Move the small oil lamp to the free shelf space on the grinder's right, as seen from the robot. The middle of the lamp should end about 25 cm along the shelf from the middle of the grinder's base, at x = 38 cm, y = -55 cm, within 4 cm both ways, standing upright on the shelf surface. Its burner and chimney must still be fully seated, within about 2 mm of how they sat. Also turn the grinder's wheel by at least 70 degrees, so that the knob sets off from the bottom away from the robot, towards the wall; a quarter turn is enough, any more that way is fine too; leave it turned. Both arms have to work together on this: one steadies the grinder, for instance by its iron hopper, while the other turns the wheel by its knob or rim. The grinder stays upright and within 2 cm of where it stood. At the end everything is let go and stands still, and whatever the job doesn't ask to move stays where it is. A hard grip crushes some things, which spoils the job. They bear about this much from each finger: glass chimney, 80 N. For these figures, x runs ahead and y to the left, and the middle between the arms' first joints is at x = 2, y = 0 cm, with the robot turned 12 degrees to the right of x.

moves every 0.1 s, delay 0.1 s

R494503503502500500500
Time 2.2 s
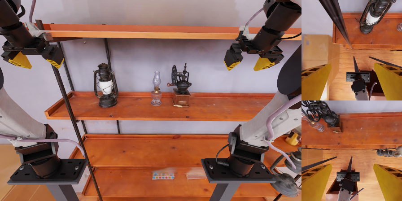C529 R587529371498589545600501503094 L409531369498589545600499506094

R488507505505500500500
R477512509509501500500
R471515509512503501500
R474514507511505502500
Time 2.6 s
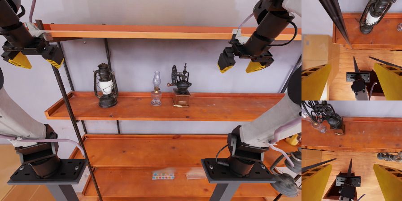C529 R578534376496584554600499509094 L409531369498589545600499506094

R476515507510507502500
R475516510511508501500
R473518511512508501500
R475519512513510501500
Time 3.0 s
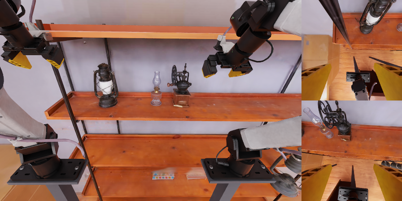C529 R567539379493577563599499512094 L409531369498589545600499506094

R477518513514511501500
R479518513514511501500
R480517514514510501500
R480516514515510501500
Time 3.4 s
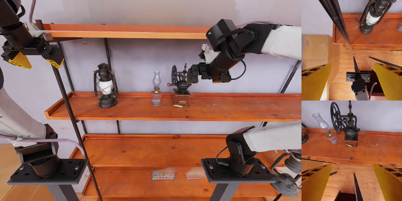C529 R555547384493567574600499510094 L409531369498589545600499506094

R479515514515509500500
R478518515514509499500
R478519515514508499500
R478519515514508498500
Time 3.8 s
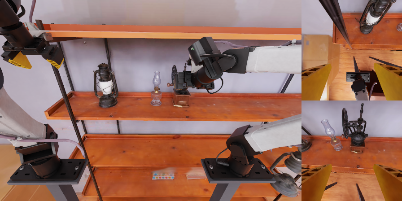C529 R542554390494551586600500507094 L409531369498589545600499506094

R478519514514507498500
R478519514514507498500
R478520513514506497500
R479522513513506496500
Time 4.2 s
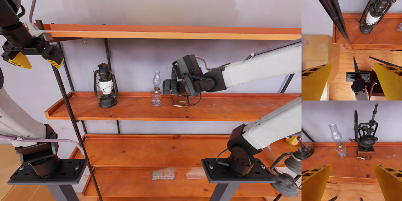C529 R532559394494537593600503505094 L409531369498589545600499506094

R479524514512505494500
R479525514511504493500
R480528514509504492500
R480530515507503492500
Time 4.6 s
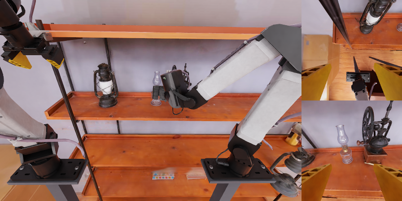C529 R522566400496523597600504503094 L409531369498589545600499506094

R481529515506503492500
R486516511505502494500
R485509512504502497500
R483503515505502500500
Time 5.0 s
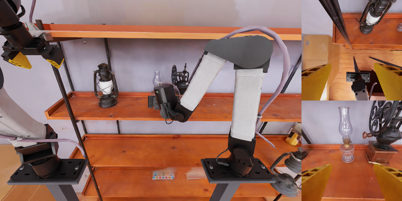C529 R518577404499519598600498501094 L409531369498589545600499506094

R482506516504501500500
R486507514503501499500
R488504512503501500500
R489500511503501501500
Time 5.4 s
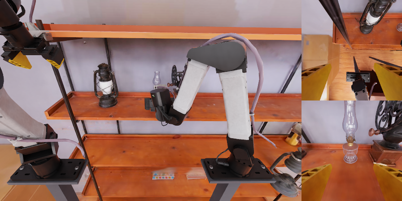C529 R514581407499517598600496502094 L409531369498589545600499506094

R491500510503501501500
R492499510503501502500
R492500511
R492500512
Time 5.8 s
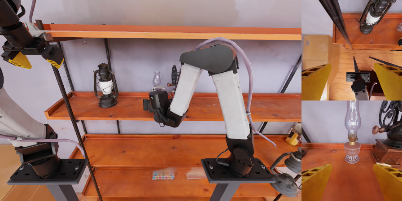C529 R513583408499516599600496502094 L409531369498589545600499506094

R493500512
R494498510
R494497508
R494495507
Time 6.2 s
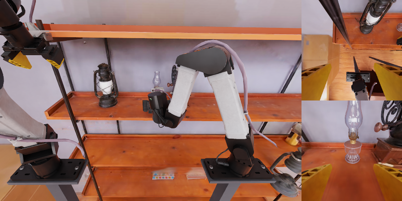C529 R512585409499516599600496501094 L409531369498589545600499506094

R494494507
R494494507
R494494507
R496496506
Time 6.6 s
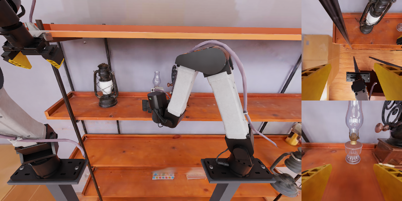C529 R511583410499515599600497501094 L409531369498589545600499506094

R499499503
hold
hold
hold
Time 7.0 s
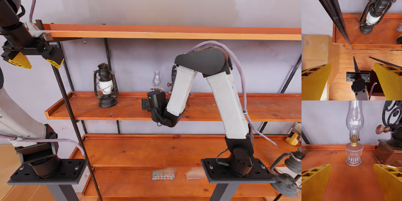C529 R511583411499515599600498501094 L409531369498589545600499506094

R500501505
R501502511
R503505522
R503507530
R502508535
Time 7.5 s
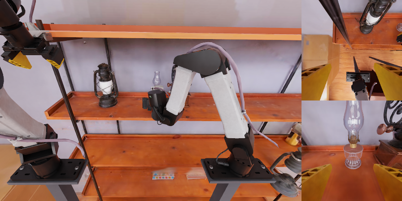C529 R513585419502514599600498499094 L409531369498589545600499506094

R500507537
R497505535
R495504530499497499500
R495504519499497498500
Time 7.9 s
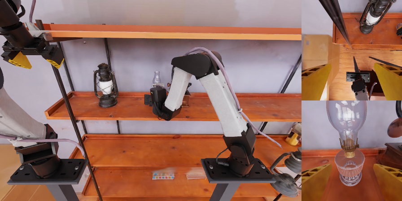C529 R514586430502514599600499498094 L409531369498589545600499506094

R495503512499497499500
R496504509
R497504507
R499504505
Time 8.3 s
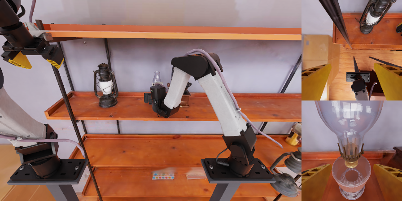C529 R513586434500514599600499500094 L409531369498589545600499506094

R499503502
R499503501
R499503500499500499462
R499503500499500499462
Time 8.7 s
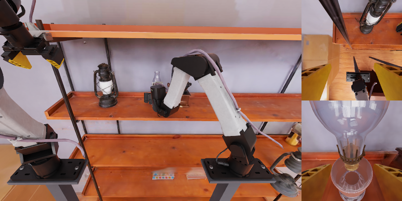C529 R513586434500514599600499500071 L409531369498589545600499506094

R500503500498500499481
R500503500498500499490
R500503499499500499490
R501503499499500499490
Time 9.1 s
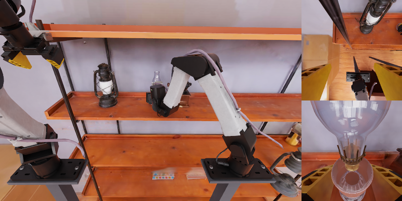C529 R513586435500514599600498500066 L409531369498589545600499506094

R501503499
R501502499
R501499499
R501496499
R501490499
R501485499
R501482499
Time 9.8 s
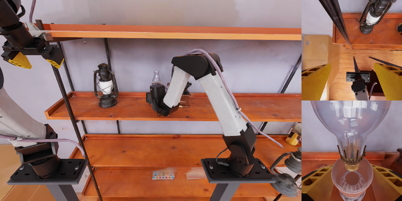C529 R512586435500516599600497501066 L409531369498589545600499506094

R501480499
R501481499
R500481499503500502490
R500481500503500503490
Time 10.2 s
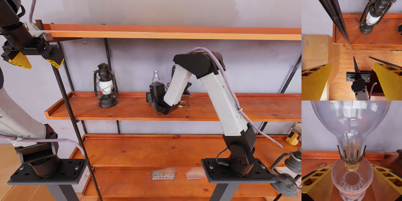C529 R512586435500518598600495501066 L409531369498589545600499506094

R500481500503500503490
R500481499503500503490
R500481500504500503490
R500482500504500503490
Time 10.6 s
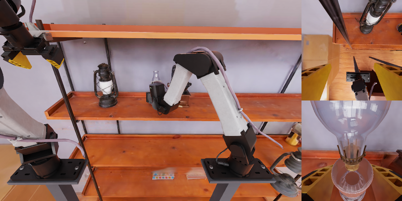C529 R513586434500519598600495501066 L409531369498589545600499506094

R500483500504500503490
R500484500504500503490
R500488500503500502490
R500495500
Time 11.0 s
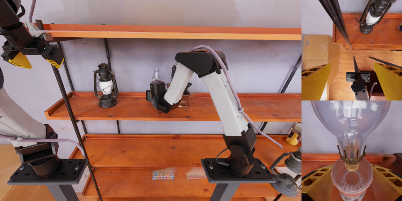C529 R512582435499516599600497501066 L409531369498589545600499506094

hold
hold
hold
R502500495500499500490
R504498489500498500490
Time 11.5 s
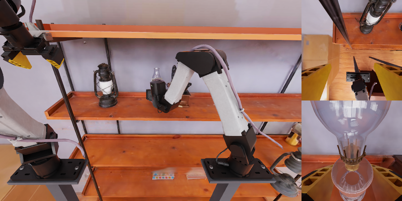C529 R513581434499515599600497501066 L409531369498589545600499506094

R507493477499495500490
R508486469500491501490
R511481465501490502490
R510483464501488501490
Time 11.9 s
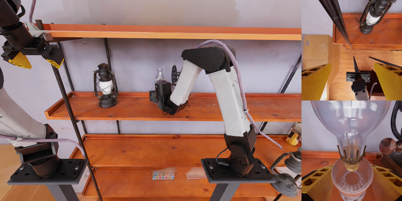C529 R519578425494516599600497506066 L409531369498589545600499506094

R510488464500488500490
R513491466499487499490
R517492469499487500490
R519491470500487500490
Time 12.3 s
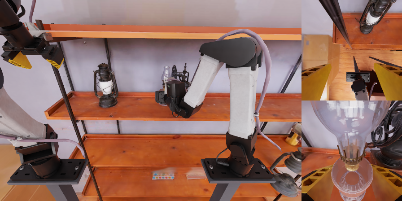C529 R525573413483516597598498518066 L409531369498589545600499506094

R512495482500491500490
R516498487499492499490
R522500487499491499490
R532500484499491499490
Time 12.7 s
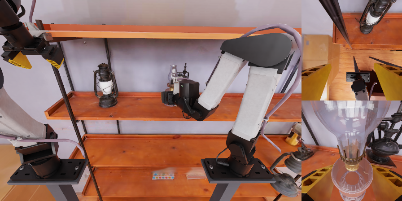C529 R536570406477514596597498524066 L409531369498589545600499506094

R519502489498492499490
R516504493498491499490
R521505495498491499490
R531506494497492499490
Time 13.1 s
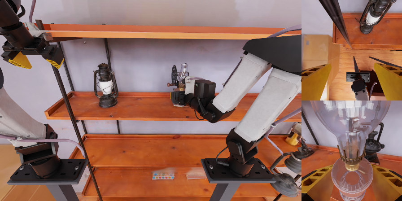C529 R545568404474513596596499526066 L409531369498589545600499506094

R517506495497492499490
R514505496498490500490
R520506498498490499490
R530508499497491499490
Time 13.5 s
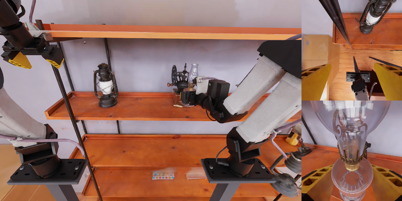C529 R557568404473514595596499527066 L409531369498589545600499506094

R515507498498491500490
R512507498498489500490
R518508500497489500490
R529509503497491500490
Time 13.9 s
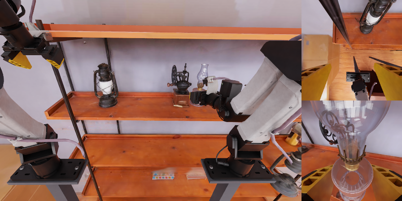C529 R568568404472513595596498528066 L409531369498589545600499506094

R515509503497491501490
R513505509498490501490
R519499515500491501490
R531498520501493500490
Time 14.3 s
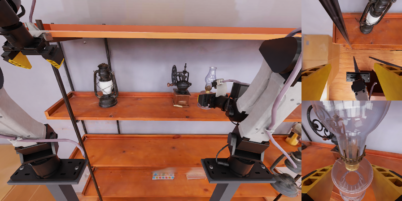C529 R580571405470516594595500530066 L409531369498589545600499506094

R519498516501493500490
R517501518501493500490
R521503522500494501490
R531505527500496501490
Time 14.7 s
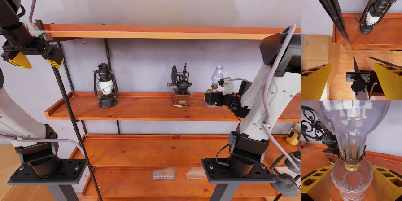C529 R588571410469515594595500531066 L409531369498589545600499506094

R522503521500497501490
R519506523500497501490
R519508528500498501490
R527511535499500501490
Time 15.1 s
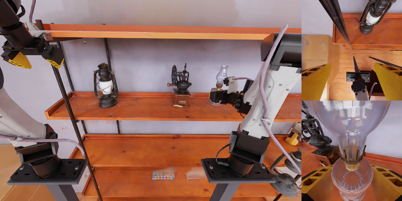C529 R595572415470515594595499531066 L409531369498589545600499506094

R521508526
R521509527499501501490
R523512531499502502490
R528516538498503502490
